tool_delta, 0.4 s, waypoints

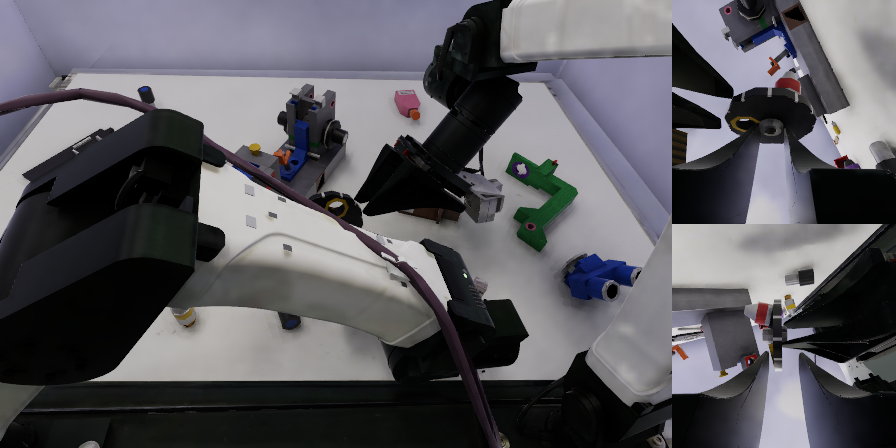R 56 353 335, -56 76 -34, 20 -27 -94, 29. L 12 378 305, -21 25 94, -31 90 -31, 24. Camera 483, 2 76 65, 100 -3 0

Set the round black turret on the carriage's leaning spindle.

R499493516502499499499 L500500500500500500476
